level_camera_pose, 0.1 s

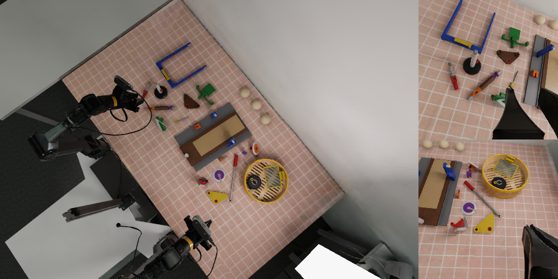R -1 1086 -171, 57 73 38, 62 -7 -78, 0. L -300 1109 339, 52 78 35, 75 -22 -63, 32. Camera 1400, 0 99 14, 100 0 0
R500772207557573538562493422000 L425777335552578535575478437032

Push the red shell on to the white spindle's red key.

R500771207 L426783342553577536582464455032
